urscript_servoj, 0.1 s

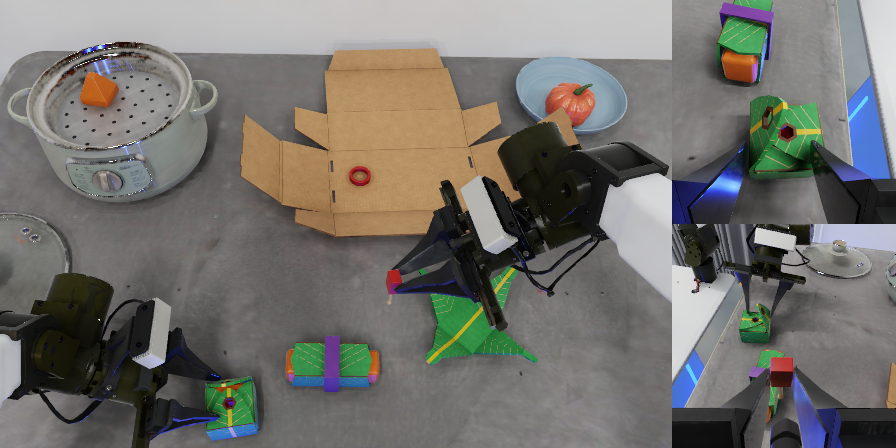R joints 16 94 77 -59 -59 -75, 280 -69 188, -15 85 -50, 99 17 0, 16. L joints -7 80 35 -36 48 71, 201 147 49, -1 -76 -65, -99 -10 14, 44. Camera 1 9 689, 57 -1 -82, -1 -100 1
servoj([0.2711, 1.6347, 1.3406, -1.0310, -1.0229, -1.3154]) # right
rq_move(210) # right
servoj([-0.1168, 1.3931, 0.6103, -0.6337, 0.8430, 1.2309]) # left
rq_move(129) # left

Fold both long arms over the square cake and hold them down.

rq_move(255) # right
servoj([-0.1225, 1.3903, 0.6057, -0.6207, 0.8220, 1.2332]) # left
rq_move(133) # left
